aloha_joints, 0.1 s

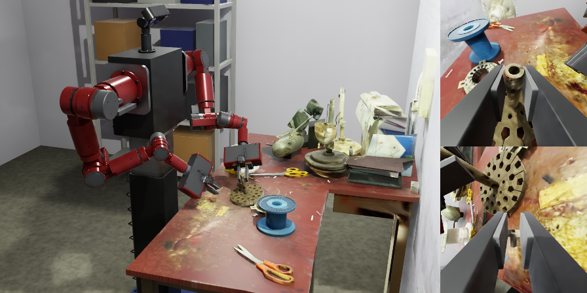R joints 89 -108 56 106 -6 -66 -134, 344 -142 61, 57 50 -65, -8 -76 -65, 13. L joints -105 -111 143 -81 -18 50 33, 436 -81 99, 26 -81 -53, -96 -19 -19, 17. Camera 948 -1737 860, -32 88 -34, 94 34 0
[-1.825, -1.937, 2.495, -1.408, -0.307, 0.879, 0.584, 0.22, 1.547, -1.880, 0.974, 1.849, -0.103, -1.151, -2.335, 0.17]

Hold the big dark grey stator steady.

[-1.825, -1.937, 2.495, -1.408, -0.307, 0.879, 0.584, 0.09, 1.469, -1.825, 0.900, 1.770, -0.216, -0.852, -2.426, 0.11]
